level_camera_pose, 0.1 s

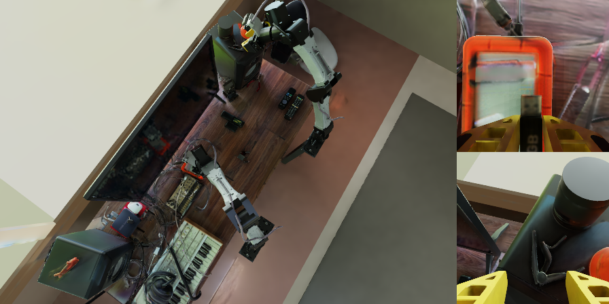R 78 880 665, -73 62 27, 32 -3 95, 41. L -156 1197 186, -40 89 19, 43 0 90, 14. Camera 1251, 0 98 20, 100 0 0
R519720416427562527532497595041 L461799296460589519543500590014

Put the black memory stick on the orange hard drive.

R519720416427562527532497595042 L462804295463591517543501590000
